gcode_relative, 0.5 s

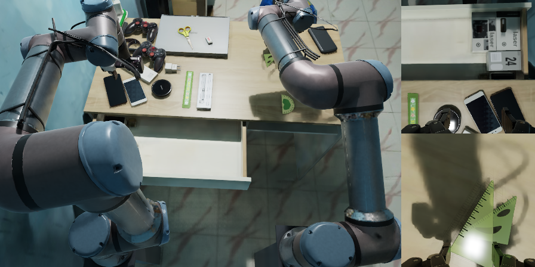R 855 -278 24, -1 1 -100, -32 95 1, 57. L 520 300 213, 0 0 -100, 3 100 0, 72. Camera -84 -6 997, 45 4 -89, 5 -100 -2

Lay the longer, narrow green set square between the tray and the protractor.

T1 G91 G1 X0.2 Y0.7 Z2.4 A0.0 B0.0 C0.0 S17.1
T2 G91 G1 X0.0 Y0.0 Z0.0 A0.0 B0.0 C0.0 S72.4
